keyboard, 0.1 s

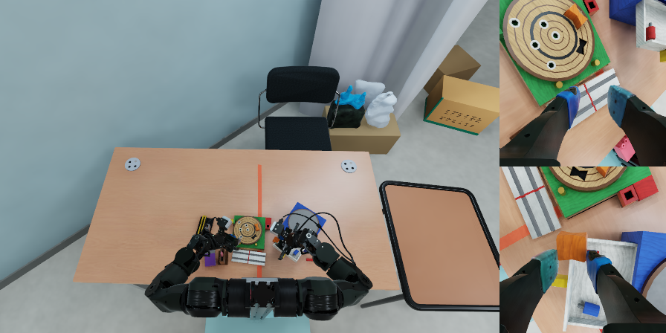R 117 1175 327, -45 87 21, 50 5 86, 22. L -62 1185 339, 64 71 29, 73 -45 -51, 22. Camera 1320, 0 86 51, 100 0 0

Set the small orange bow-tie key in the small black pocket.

R> a12 f1 s2 i3 j4 x22 L> d21 r11 s2 k4 e1 l5 x1
